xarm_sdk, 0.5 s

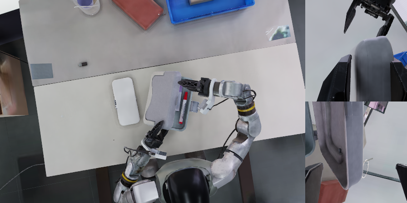R 335 -81 274, 35 83 -44, 20 40 90, 64. L 211 15 244, 62 -69 38, -41 -69 -60, 26. Camera 259 50 1327, 4 -1 -100, -22 -97 0
right.set_servo_cartesian([335.1, -80.7, 273.6, 116.2, -1.4, 156.3])
right.set_gripper_position(665)
left.set_servo_cartesian([210.7, 14.7, 243.8, -57.8, -45.3, -162.0])
left.set_gripper_position(270)

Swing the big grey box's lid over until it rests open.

right.set_servo_cartesian([330.3, -113.2, 275.7, 113.5, -10.0, 150.8])
right.set_gripper_position(682)
left.set_servo_cartesian([226.1, 49.6, 257.4, -34.9, -54.3, -179.7])
left.set_gripper_position(205)
